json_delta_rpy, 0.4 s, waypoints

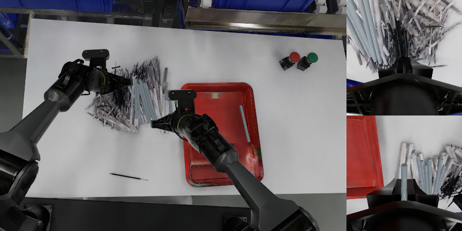R 321 -69 102, 32 18 -93, -20 97 12, 8. L 415 126 67, 26 -23 -94, -6 97 -26, 3. Camera 149 23 863, 23 -12 -97, 7 -99 14

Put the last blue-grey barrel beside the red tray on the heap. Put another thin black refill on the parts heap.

{"right": {"position": {"x": 8.1, "y": 16.6, "z": 7.1}, "rotation": {"roll": 0.2, "pitch": -1.6, "yaw": 1.2}, "grip": 0.00}, "left": {"position": {"x": -2.4, "y": 0.3, "z": -1.7}, "rotation": {"roll": 0.2, "pitch": 0.5, "yaw": -0.4}, "grip": 0.00}}
